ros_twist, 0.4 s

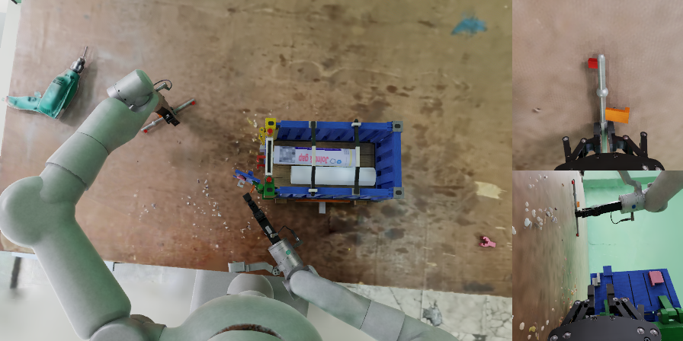R 312 61 69, 74 68 0, 0 0 100, 16. L 522 319 19, 8 -13 -99, 75 66 -2, 9. Camera 265 32 1150, 12 2 -99, 16 -99 0

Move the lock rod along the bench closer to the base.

right_twist: {linear: {x: 0.000, y: 0.000, z: 0.000}, angular: {x: 0.00, y: 0.00, z: 0.00}}
right_gripper: {position: 0.016}
left_twist: {linear: {x: -0.001, y: 0.000, z: -0.005}, angular: {x: 0.00, y: 0.00, z: 0.00}}
left_gripper: {position: 0.000}
